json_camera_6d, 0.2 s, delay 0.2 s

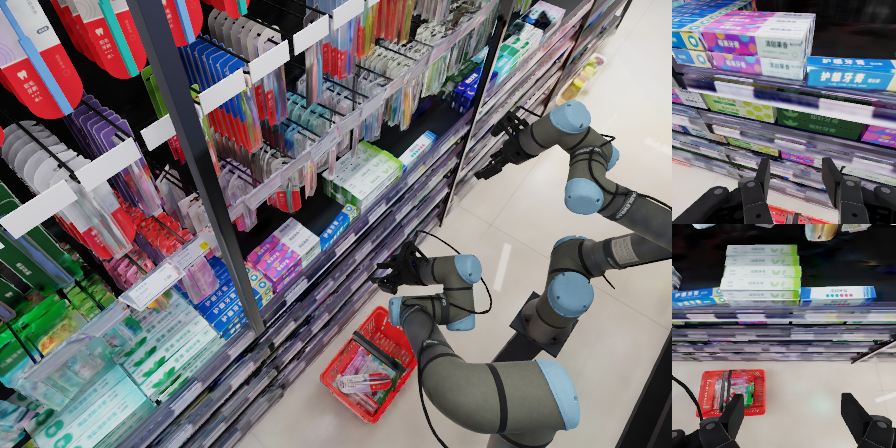R 422 -161 1308, -38 25 89, 65 -62 45, 88. L 124 149 1385, -72 9 69, 42 -73 54, 51. Camera 2054, 0 -58 -82
{"right": {"position": [0.422, -0.161, 1.308], "rotation": [-0.663, -0.745, -0.074, 0.646, -0.619, 0.446], "gripper": 0.088}, "left": {"position": [0.124, 0.149, 1.385], "rotation": [-0.552, -0.676, -0.488, 0.419, -0.731, 0.540], "gripper": 0.051}}

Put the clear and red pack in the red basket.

{"right": {"position": [0.422, -0.161, 1.308], "rotation": [-0.663, -0.745, -0.074, 0.646, -0.619, 0.446], "gripper": 0.088}, "left": {"position": [0.103, 0.029, 1.305], "rotation": [-0.330, -0.660, -0.675, 0.379, -0.748, 0.545], "gripper": 0.050}}
